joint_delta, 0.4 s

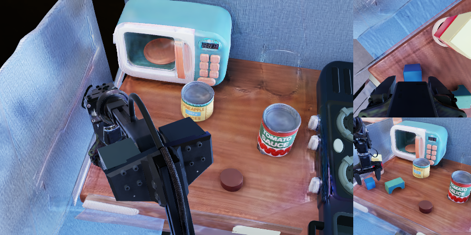R joints 36 26 9 0 56 -21, 288 208 41, -4 -2 -100, 83 -55 -2, 55. Camera -108 13 730, 58 12 -80, 21 -98 0

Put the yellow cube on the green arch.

R477569209507692795501
